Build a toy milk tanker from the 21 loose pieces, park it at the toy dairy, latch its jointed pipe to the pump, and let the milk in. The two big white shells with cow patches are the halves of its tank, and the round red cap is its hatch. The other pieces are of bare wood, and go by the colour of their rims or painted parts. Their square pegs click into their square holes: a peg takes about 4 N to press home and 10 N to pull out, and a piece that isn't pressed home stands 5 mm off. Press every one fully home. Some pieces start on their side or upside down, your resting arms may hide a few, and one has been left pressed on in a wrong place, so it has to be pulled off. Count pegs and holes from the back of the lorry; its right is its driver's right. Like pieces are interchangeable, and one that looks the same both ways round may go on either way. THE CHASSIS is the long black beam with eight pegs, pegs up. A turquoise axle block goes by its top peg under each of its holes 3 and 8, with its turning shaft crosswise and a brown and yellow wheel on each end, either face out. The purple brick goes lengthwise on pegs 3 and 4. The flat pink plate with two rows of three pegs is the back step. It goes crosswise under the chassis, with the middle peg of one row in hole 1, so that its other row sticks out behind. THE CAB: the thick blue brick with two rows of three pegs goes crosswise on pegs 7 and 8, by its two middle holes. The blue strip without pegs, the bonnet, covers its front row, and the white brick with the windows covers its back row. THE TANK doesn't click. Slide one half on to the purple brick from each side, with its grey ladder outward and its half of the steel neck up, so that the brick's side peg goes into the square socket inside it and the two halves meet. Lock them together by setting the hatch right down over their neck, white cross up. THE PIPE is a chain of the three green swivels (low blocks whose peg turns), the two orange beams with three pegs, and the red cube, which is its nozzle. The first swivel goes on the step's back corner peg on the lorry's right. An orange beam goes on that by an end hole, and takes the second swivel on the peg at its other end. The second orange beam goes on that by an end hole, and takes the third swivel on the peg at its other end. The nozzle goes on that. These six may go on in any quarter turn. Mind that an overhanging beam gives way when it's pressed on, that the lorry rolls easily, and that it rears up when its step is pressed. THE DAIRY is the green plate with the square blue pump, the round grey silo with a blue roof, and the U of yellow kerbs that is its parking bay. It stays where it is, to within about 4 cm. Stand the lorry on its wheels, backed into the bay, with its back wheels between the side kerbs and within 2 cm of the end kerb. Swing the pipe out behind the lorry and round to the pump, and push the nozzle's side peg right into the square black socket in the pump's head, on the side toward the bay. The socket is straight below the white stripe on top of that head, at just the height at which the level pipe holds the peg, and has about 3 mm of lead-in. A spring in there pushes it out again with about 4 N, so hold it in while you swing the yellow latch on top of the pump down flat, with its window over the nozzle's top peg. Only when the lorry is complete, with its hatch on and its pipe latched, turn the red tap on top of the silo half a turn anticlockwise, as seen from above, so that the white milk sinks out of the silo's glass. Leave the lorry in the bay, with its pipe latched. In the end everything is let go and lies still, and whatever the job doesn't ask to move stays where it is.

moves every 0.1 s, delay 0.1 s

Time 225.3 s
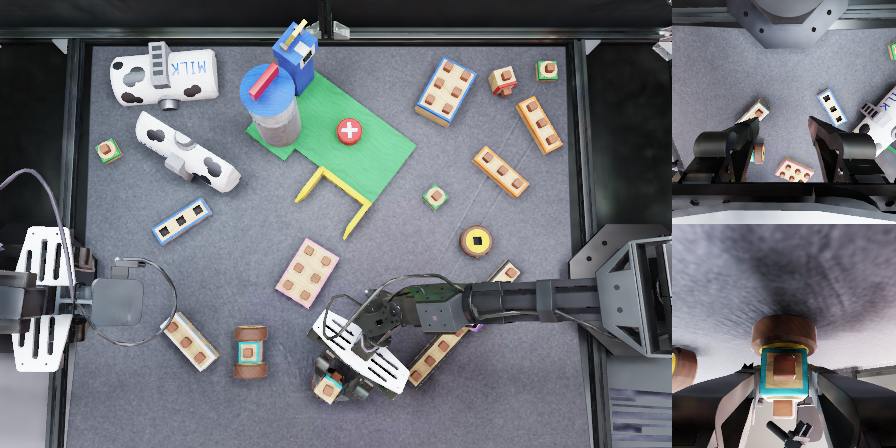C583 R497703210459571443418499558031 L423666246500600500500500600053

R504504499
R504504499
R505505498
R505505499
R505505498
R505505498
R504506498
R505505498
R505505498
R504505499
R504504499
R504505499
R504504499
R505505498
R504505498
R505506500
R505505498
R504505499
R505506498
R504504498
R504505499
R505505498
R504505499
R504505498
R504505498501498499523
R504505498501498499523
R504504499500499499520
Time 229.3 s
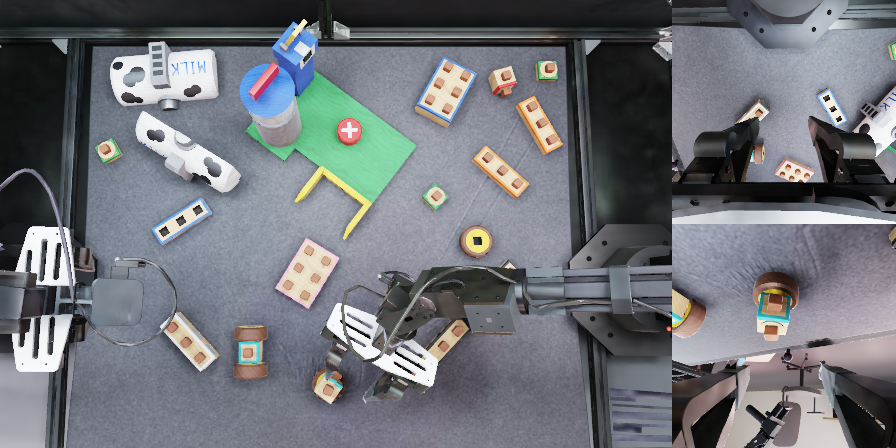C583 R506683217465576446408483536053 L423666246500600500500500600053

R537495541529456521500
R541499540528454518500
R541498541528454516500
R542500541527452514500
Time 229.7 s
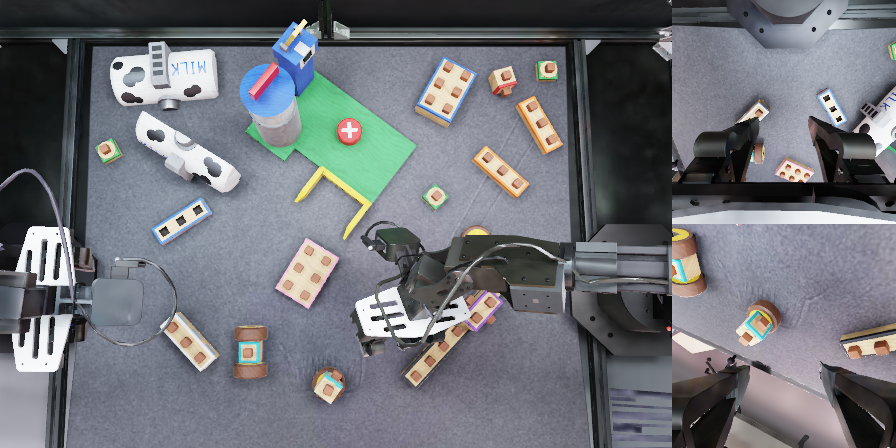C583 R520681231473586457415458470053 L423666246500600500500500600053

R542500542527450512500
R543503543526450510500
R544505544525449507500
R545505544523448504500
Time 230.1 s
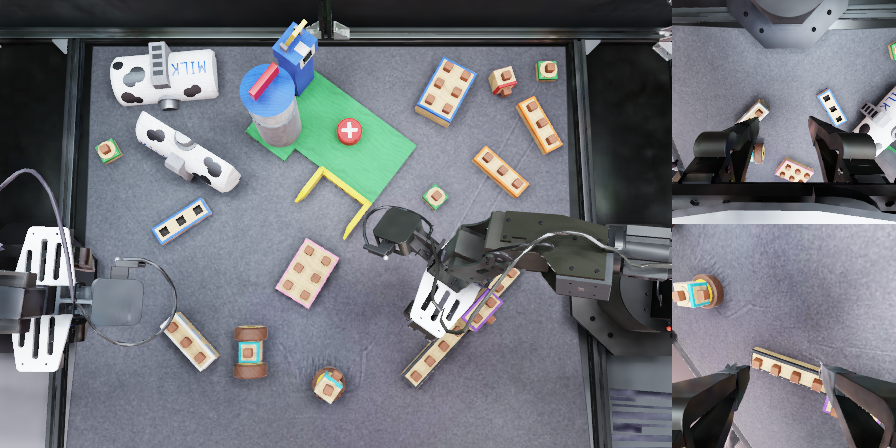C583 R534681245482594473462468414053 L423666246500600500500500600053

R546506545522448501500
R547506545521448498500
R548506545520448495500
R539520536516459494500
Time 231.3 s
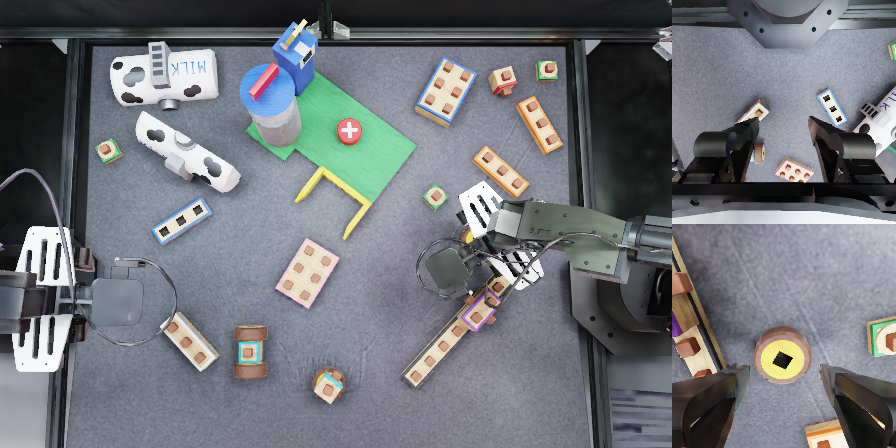C583 R557702266498600501553502415053 L423666246500600500500500600053

R504505499
R504505500
R504505500
R503504500
R504504500
R503504501
R504505500
R504504500
R504504500
R503504500
R504504500
R503504500
R503504500
R504504500
R503504500
R505506502
R506508503
R508510504
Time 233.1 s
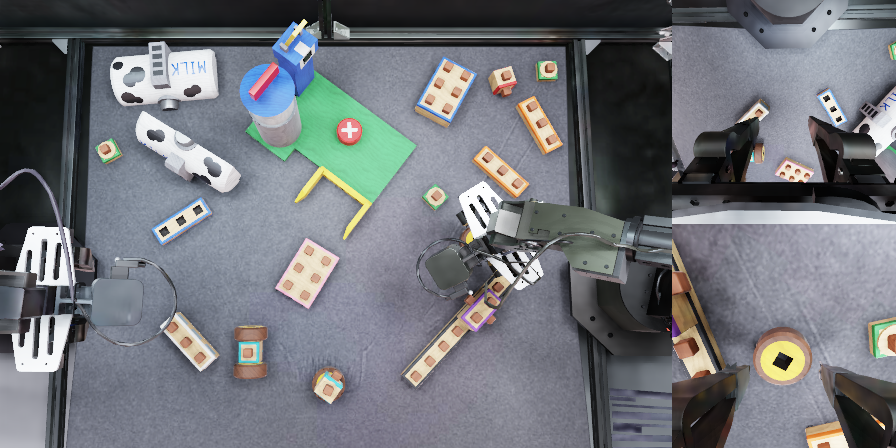C583 R558702267498600502553503415053 L423666246500600500500500600053

R507509503
R506507502
R505505501
R505505501
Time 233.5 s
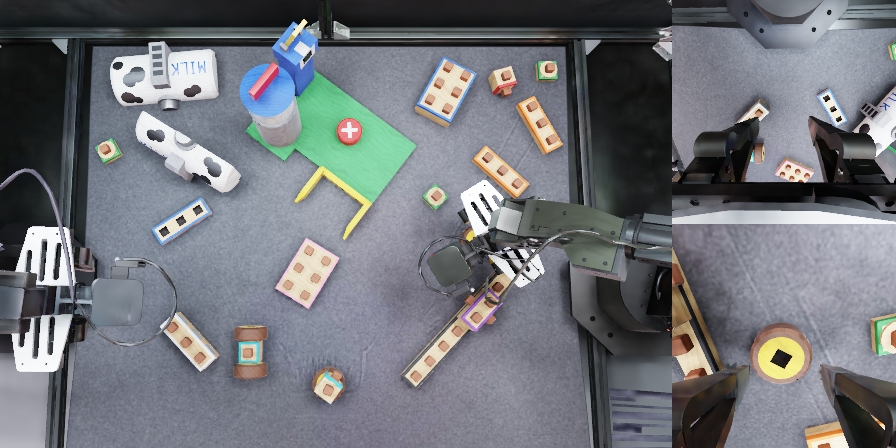C583 R559704267498600502553503415053 L423666246500600500500500600053

R505505501
R504504501
R504504501
R503504501
R504504501
R504505500
R504504501
R504504500
R504505501
R505505500
R504505500
R504504501
R504505500
R504504501
R504505500
R504504501
R504509501
R504513500
R504513500
R504511501
R504512500
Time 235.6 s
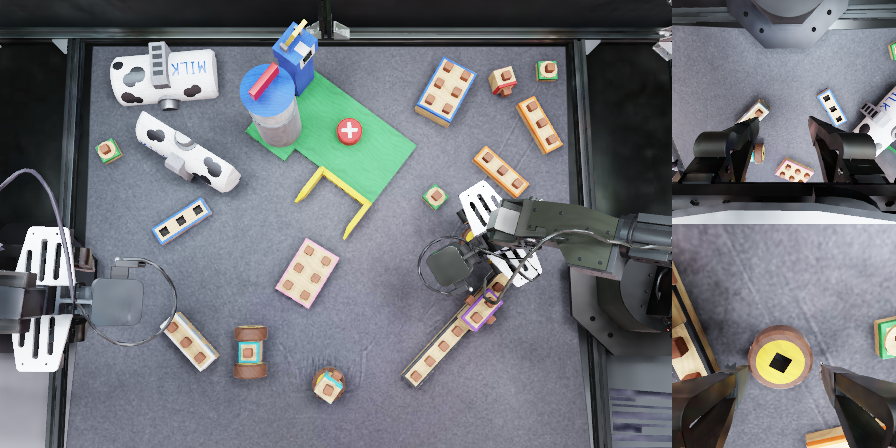C583 R558705267498600502553503415053 L423666246500600500500500600053

R503514500
R504517501
R503518501
R502515501
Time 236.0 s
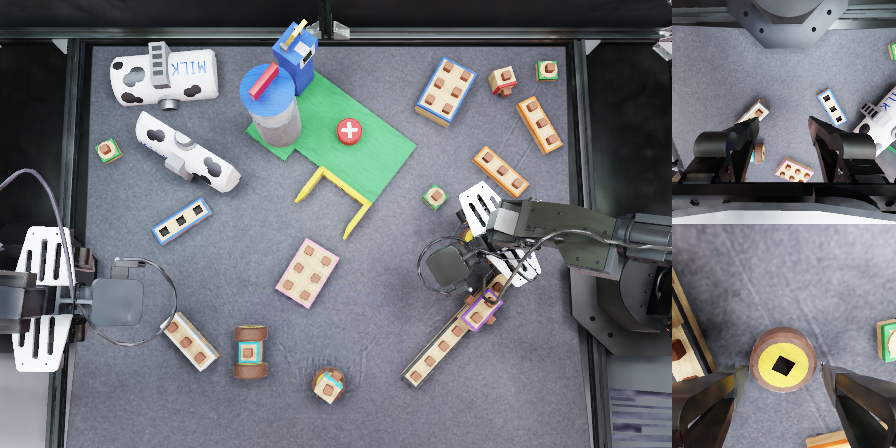C583 R558709267498600501553502415054 L423666246500600500500500600053

R504507500
R505505500
R505504501
R505504500
R504504499
R505505500
R505504500
R504504500
R505504500
R505504500
R505504500
R505504500
R505504500499501499460
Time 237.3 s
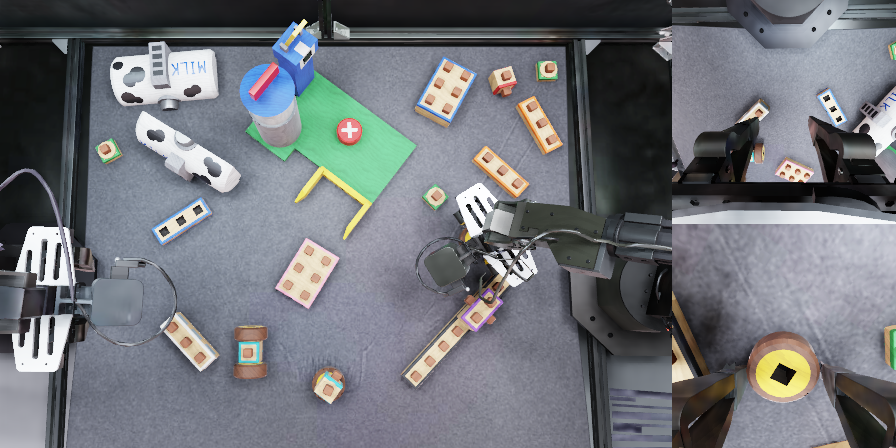C583 R558709268498600501553502415054 L423666246500600500500500600053

R505504500499501499460
R505504500499501498460
R505505500499501498460
R504504500499501498460
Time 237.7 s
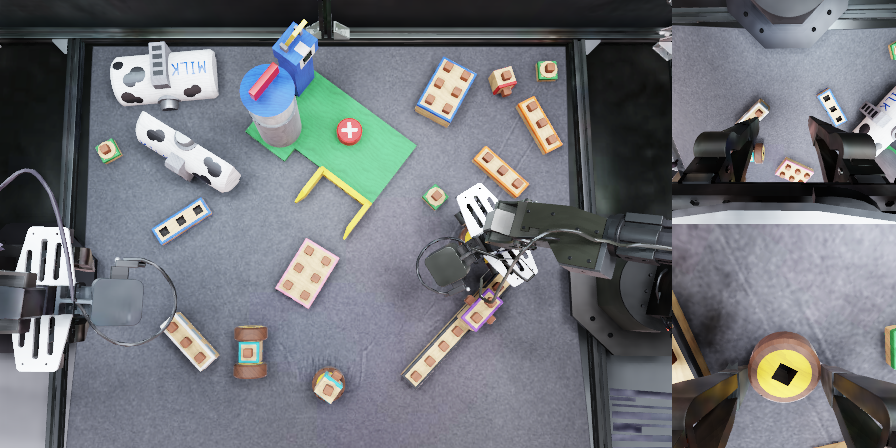C583 R558709267497600501553503415051 L423666246500600500500500600053

R504504500
R505504500
R505505500
R505504500
R505504500
R504504500
R504504501
R505505500
R504504500
R504504500
R505504501
R504504501
R504504501
R504504500
R504504500
R504492500
R504481501
R501464501
R496453501
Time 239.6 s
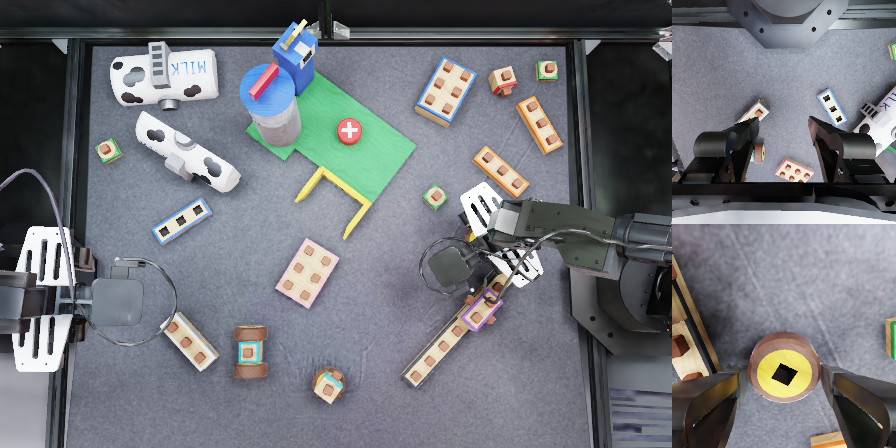C583 R560704267499600501553501415051 L423666246500600500500500600053

R484454491500497500490
R470458482500493500490
R455471469500488500490
R445481462500486500490
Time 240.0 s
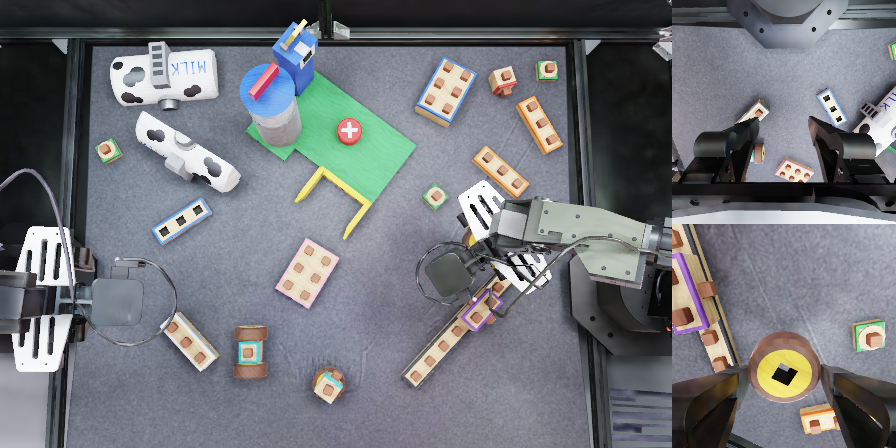C583 R552689262499600501559502419051 L423666246500600500500500600053

R443490456500486500490
R442493454500485500490
R443494453500485500490
R445495451500486500490
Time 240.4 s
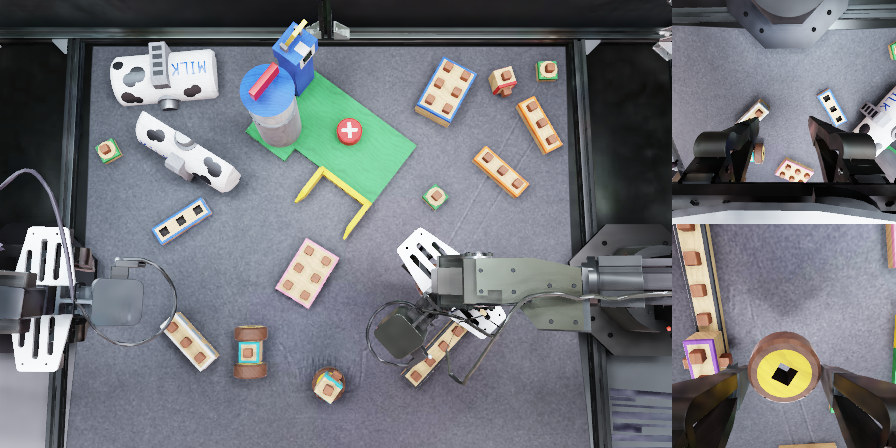C583 R532685246498600501573502432051 L423666246500600500500500600053

R446495449500487500490
R447495447500486501490
R449495445500486501490
R451496444500486501490
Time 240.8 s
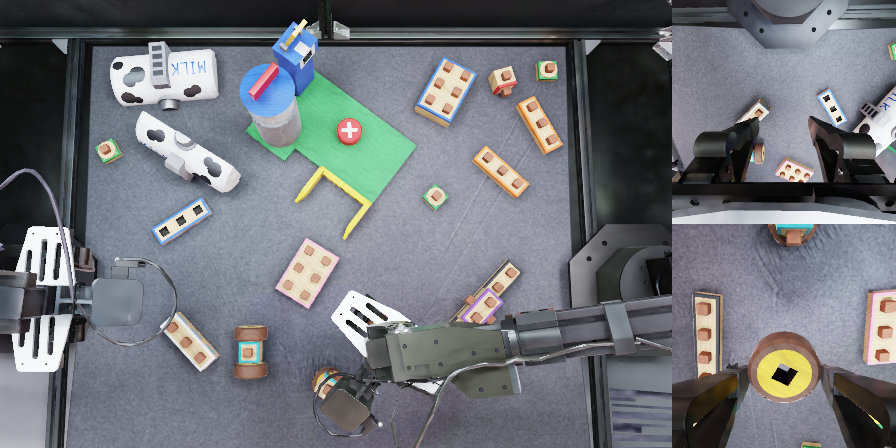C583 R514684228498600501583502445051 L423666246500600500500500600053

R457499447500486501490
R461500451500487501490
R474508467500492501490
R485513481499496501490
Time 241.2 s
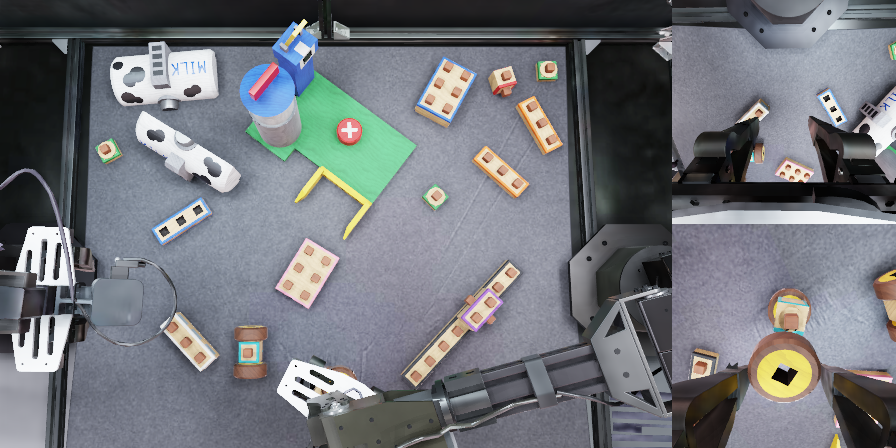C583 R502686212498600501591502458051 L423666246500600500500500600053

R493509493
R495503496
R496497497
R496496498
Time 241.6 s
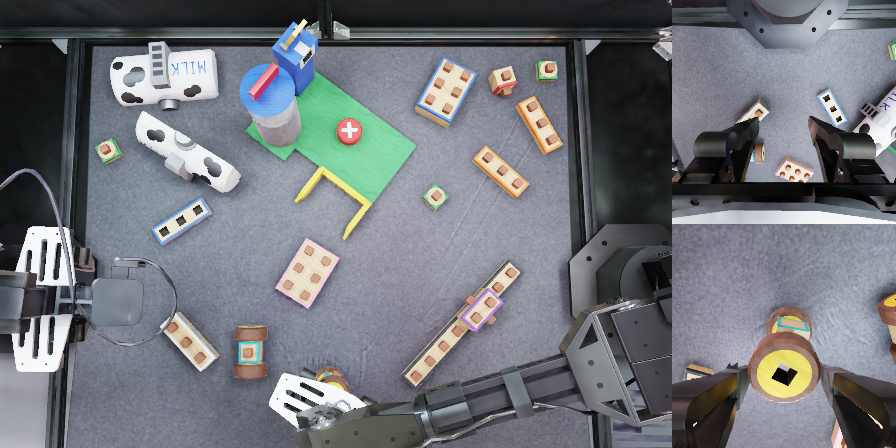C583 R501689210499600501591501459051 L423666246500600500500500600053

R496496498
R496496497
R497496497
R497496498
R496496498
R497496498
R497496498
R497496498
R497496498
R497496497
R497496498
R497497499
R497497500
R499499499
R498497498
R499498498
R498497499
R498498499
R499498498
R498498499
R498498499
R498497499
R497498500500489501490
R496499499499478501490
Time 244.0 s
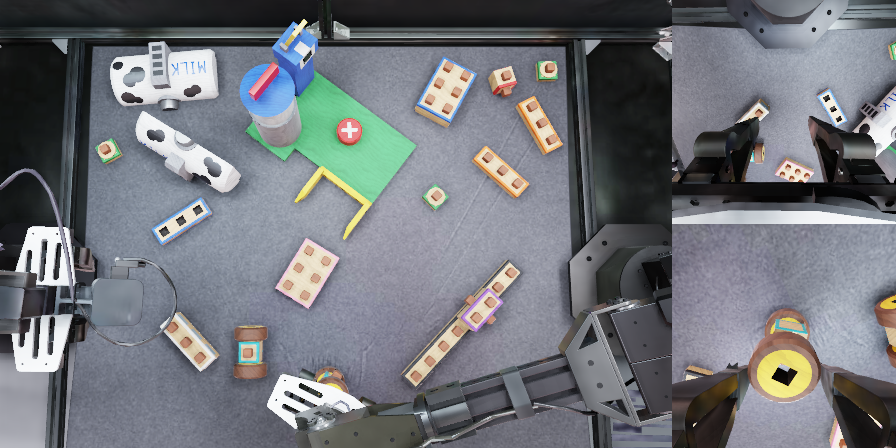C583 R500689210498600500592502461051 L423666246500600500500500600053

R495499501499476502490
R494501501499479502490
R497501501499488501490
R499501501500496500490
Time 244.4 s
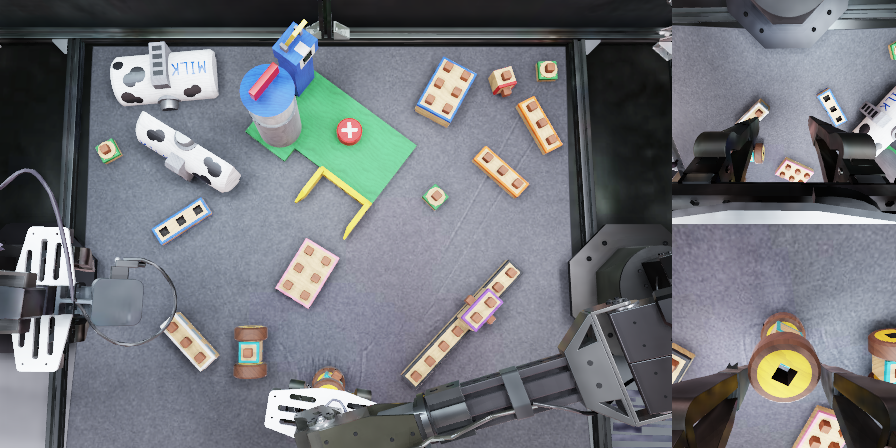C583 R499689210496600499599503490051 L423666246500600500500500600053

hold
hold
R499501503
R500501503
R499500502
R500500502
hold
hold
R500499502
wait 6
R500502502
R501503501
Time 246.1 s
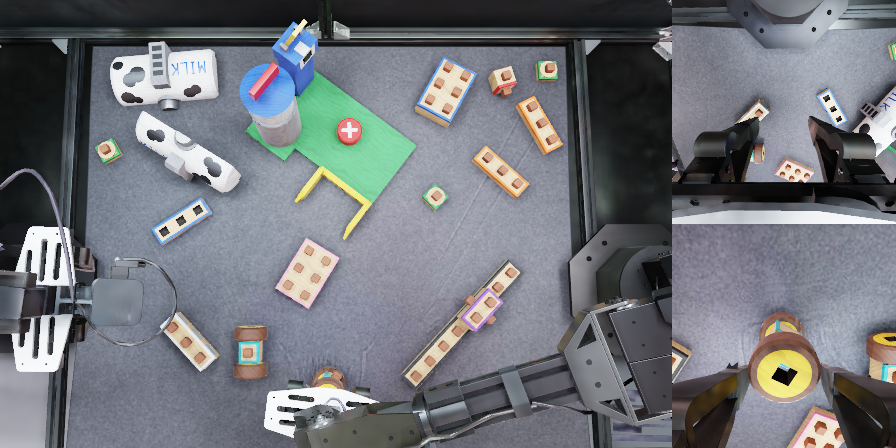C583 R499689210497600499599503490051 L423666246500600500500500600053

R500505503
R501506502
R500503501
R501502500
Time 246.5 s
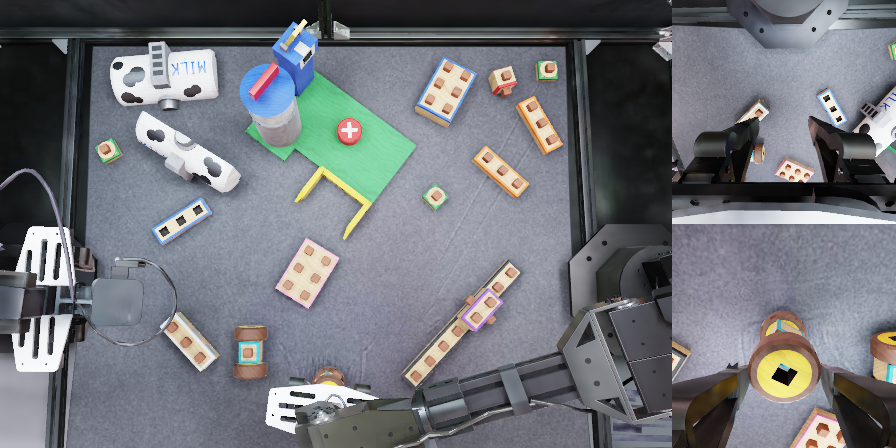C583 R499691211497600499599503490051 L423666246500600500500500600053

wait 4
R499501500
R499502500
R499503499
R500505501
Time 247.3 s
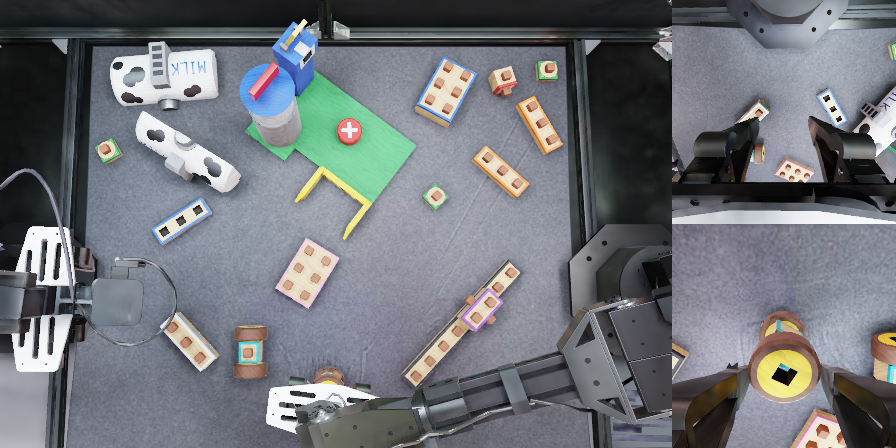C583 R499691211496600499599504490051 L423666246500600500500500600053

R500504501
R501507500
R501507500
R500507500
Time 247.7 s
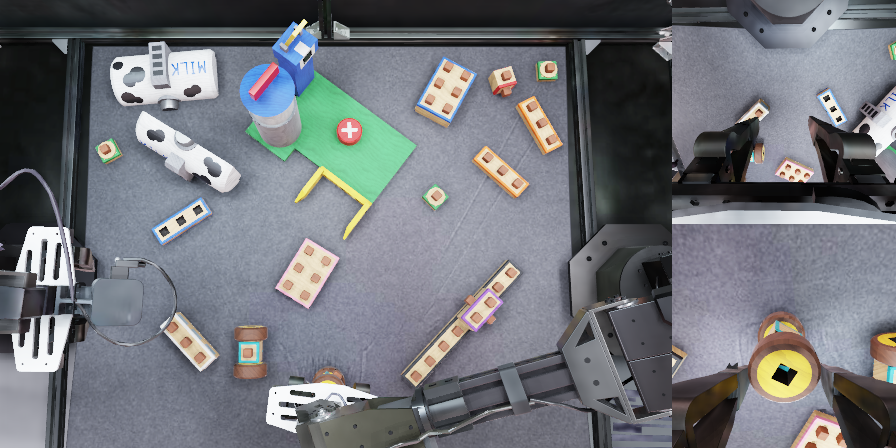C583 R499692211496600499599504490051 L423666246500600500500500600053

R501506500
R501505501
R501504501
R500504501
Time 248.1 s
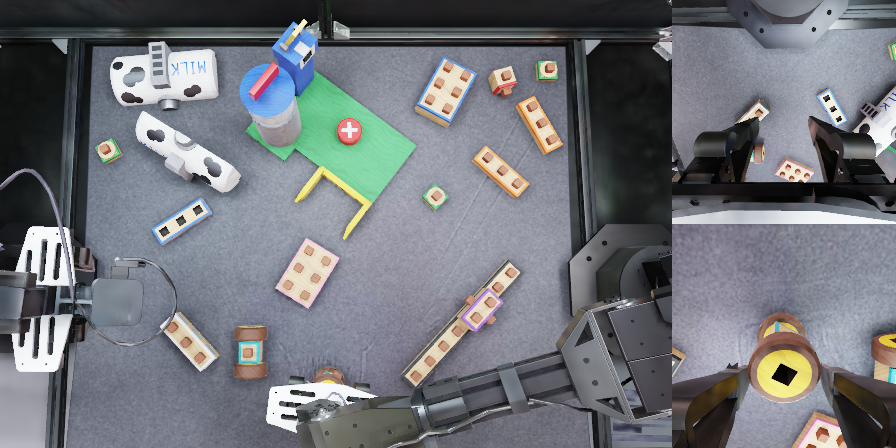C583 R499693211496600499599504490051 L423666246500600500500500600053

R501504501
R501505500
R501504499
R501503500
R501504501
R500503500
R500503501
R500503500
R500504500
hold
R501503501
R500502500
R500502500
R501503500
R501503500
R501503500
R500503500
R500502500
R500502500
R500503501
R500504500
R500503501
R500502500
R500498500
R501495500
R499490500
R498486500
R497485499
R496483500
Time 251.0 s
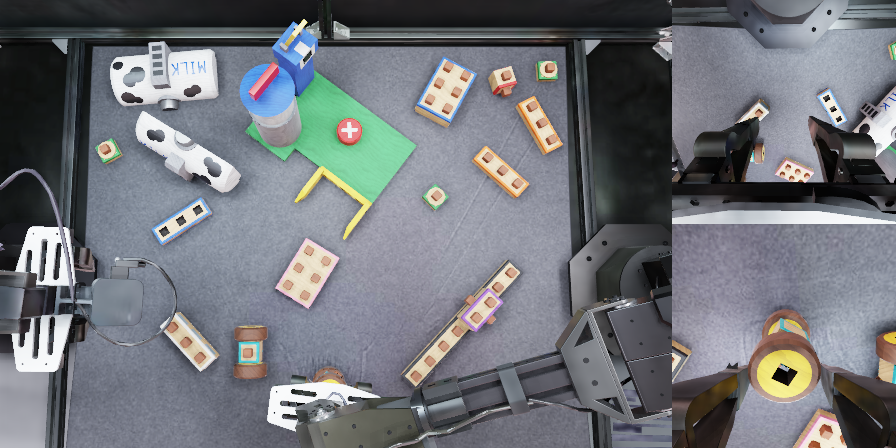C583 R500691211498600500599502490051 L423666246500600500500500600053

R496487499
R497492499
R497495499
R497497499
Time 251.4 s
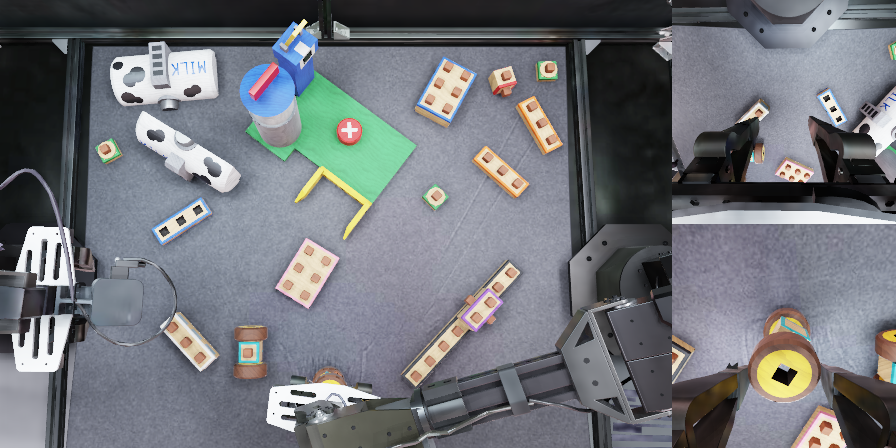C583 R500691211499600500599501490051 L423666246500600500500500600053

R498496498
R499496500
R499496500
R499496500
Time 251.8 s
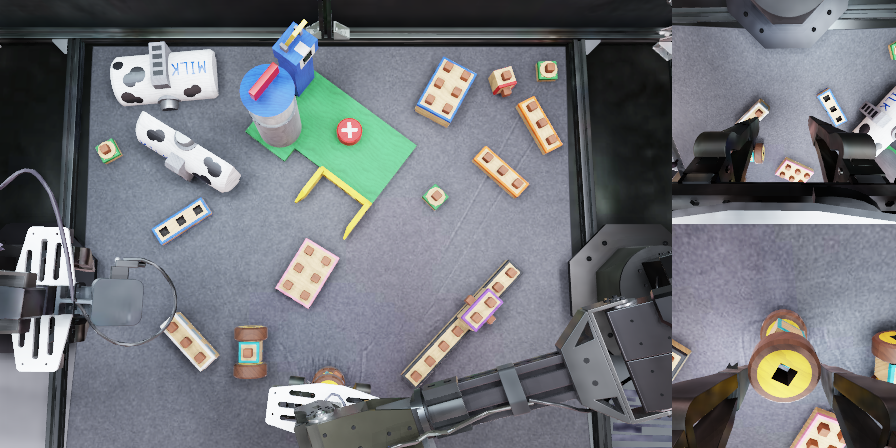C583 R499691211498600499599502490051 L423666246500600500500500600053

R499495500
R499496499
R499495500
R499496500
R500496499
R500496499
R499496501
R498494500
R499495500
R500496500
R499497500
R499497498
R499499498
R498499500
R499501500
R500502499
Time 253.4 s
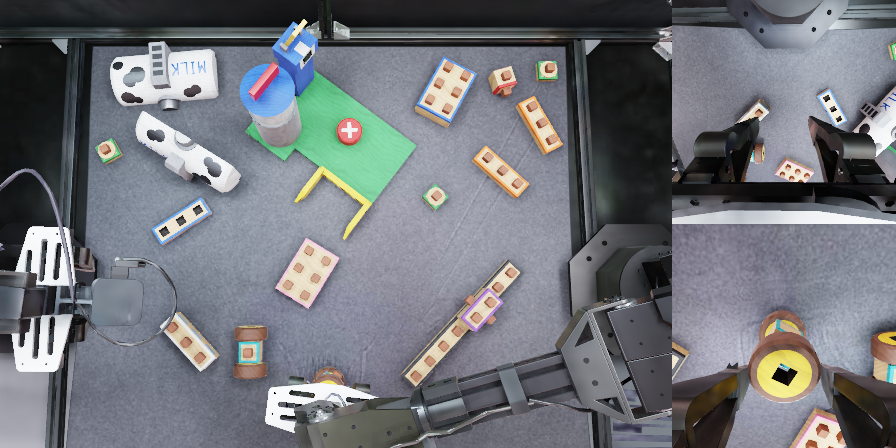C583 R499691211497600499599503490051 L423666246500600500500500600053

R499503500
R500503500
R500502500
hold
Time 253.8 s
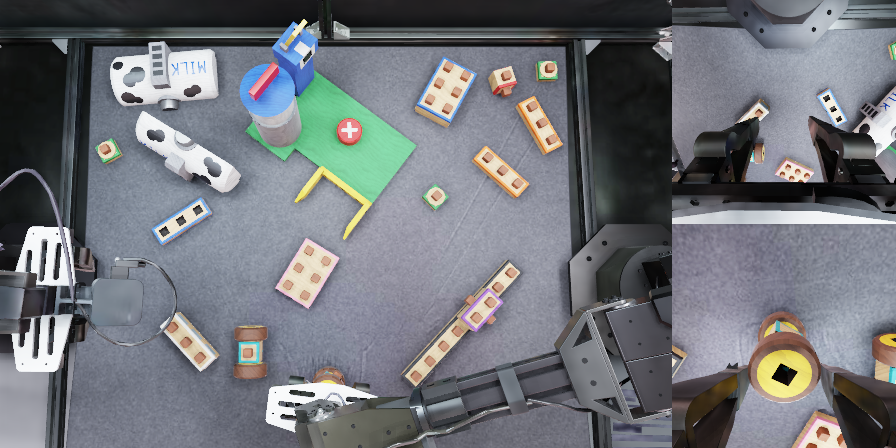C583 R499692211497600499599503490051 L423666246500600500500500600053

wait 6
R500501500
R501502501
R501503499
R501503499
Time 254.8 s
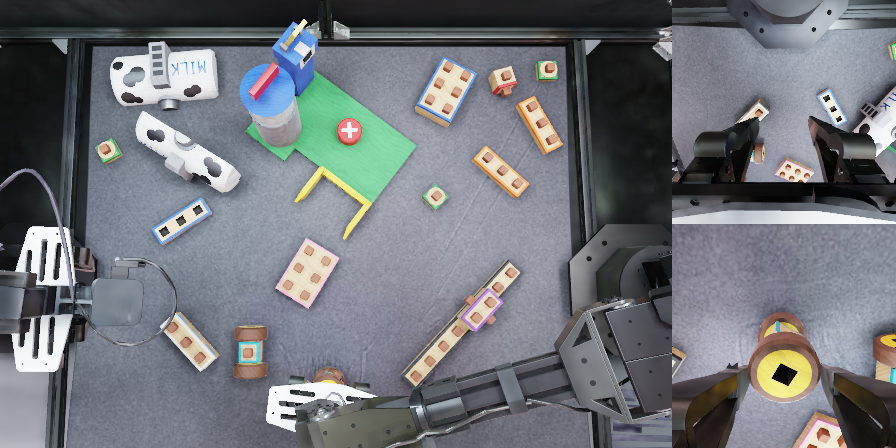C583 R499693211496600499599503490051 L423666246500600500500500600053

R501504500
R501502499
R501503501
R501503500
R502504501
R501503500
R501502500
R501503500
R501503500
R501502500
R500503500
R501502499
R501502501
R501504500
R501500501
R501495501
R501491501
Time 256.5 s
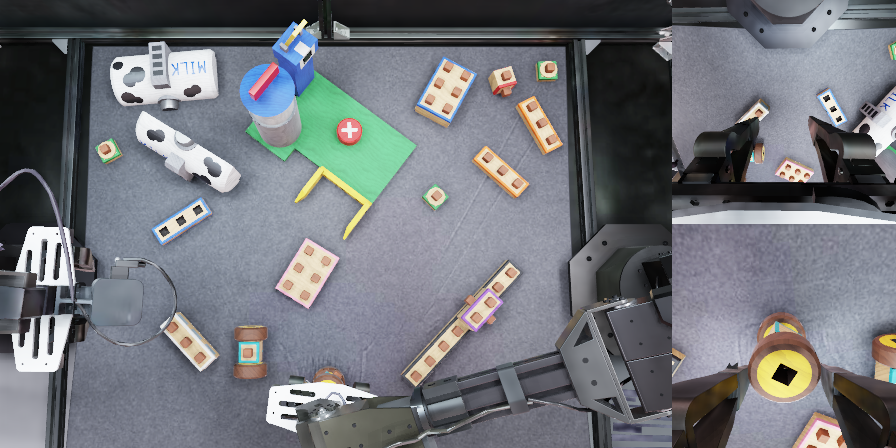C583 R499693211496600499599503490051 L423666246500600500500500600053

R500486501
R498484499
R496480499
R495485499
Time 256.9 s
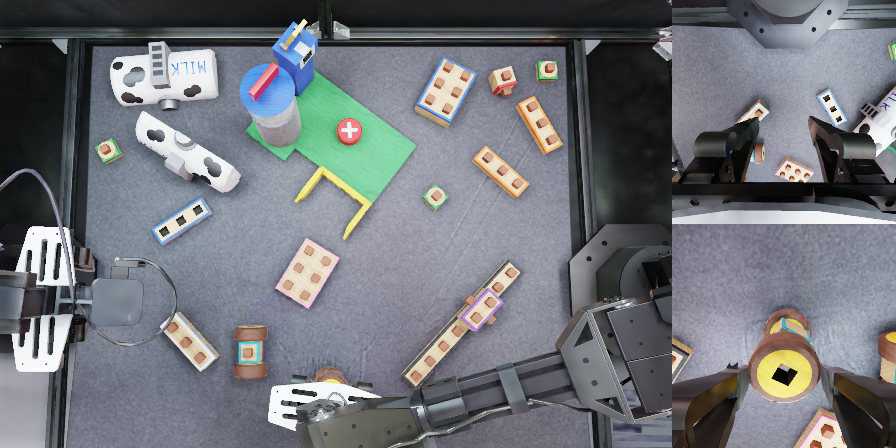C583 R500692211499600500599501490051 L423666246500600500500500600053

R496491500
R496493499499501503490
R496495498
R497495500
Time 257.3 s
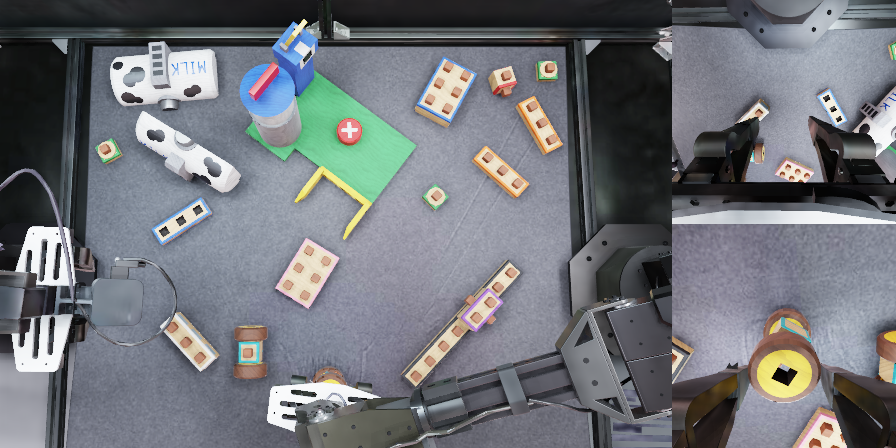C583 R500691211498600499599502490051 L423666246500600500500500600053

R498494500
R499494501
R499494500
R499494500
R498493500
R499492499
R498493500
R499494500
R498493501
R498493500
R499493500
R499493499
R498493500
R497494499
R497495499
R496494499
R496495499
R496495499
R496494499
R497496499
R496495500
R496495498
R496494499
R496495500
R496495499
R497495499
R497495499
R497495499
R496494500
R497495499
R496494499
R497495499
R497495500
R497495499
R496495500
R497495499
R497496499
R498496499
R496495499
R497496500
R497495500
R497496500
R497496499
R497496500
R497496499
R497495499
R498496498
R498497499
R498496499
R498496500
R498497499
R498497499
R499496499
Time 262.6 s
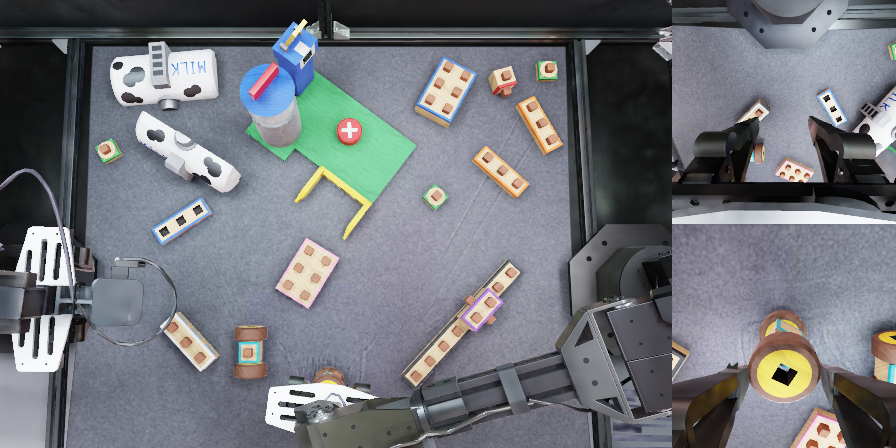C583 R499691211497600499599503489051 L423666246500600500500500600053

R499497499
R498497500
R499499499
R499500499
R499502500
R500503501
R502505500
R502506500
R503507501
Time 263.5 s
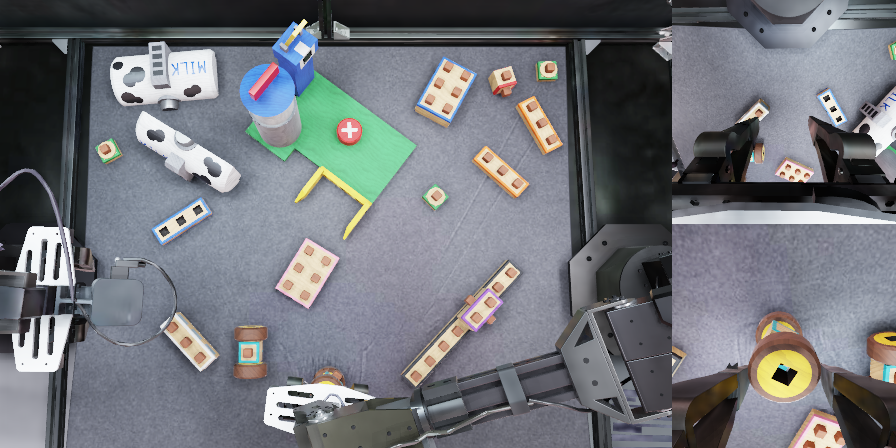C583 R498691211496600499599504489051 L423666246500600500500500600053

R502507501
R504508500
R503506500
R503506502
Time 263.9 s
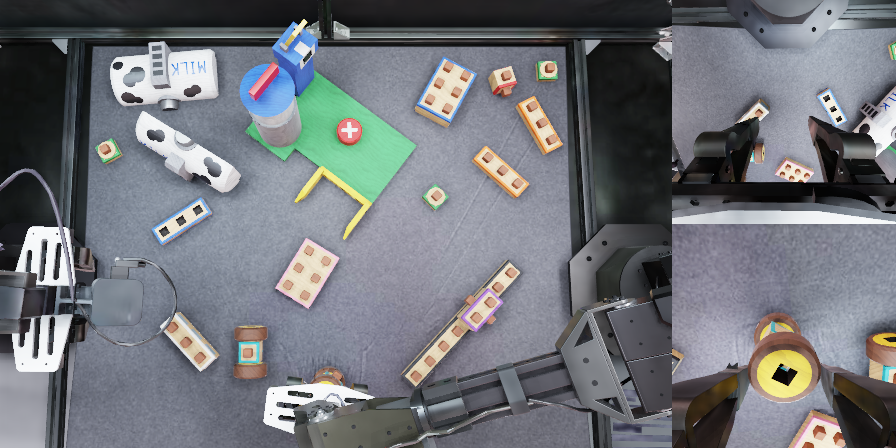C583 R498691211495600499599505489051 L423666246500600500500500600053

R503506501
R503506501
R503506502
R503506501
R503506500
R504505502
R503504500
R502505501
R501504501
R501504500
R502505501
R501504501
R503505499
R502504500
R502504500
R502504500
R502504500
R502504500
R502505500
R502504500
R503505500
R502505500
R502504501
R502503499
R502504500
R501503500
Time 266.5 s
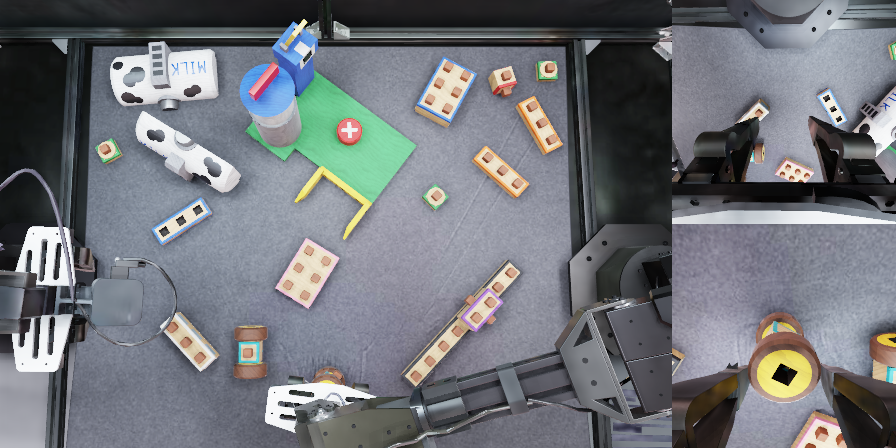C583 R498692211496600499599504489051 L423666246500600500500500600053

R500502500
R500502501
hold
R501502500
R502502500
R501502499
R501502501
R501502501
hold
R502502500
hold
R502503500
R503503501
R502504500
R503505501
R502505501
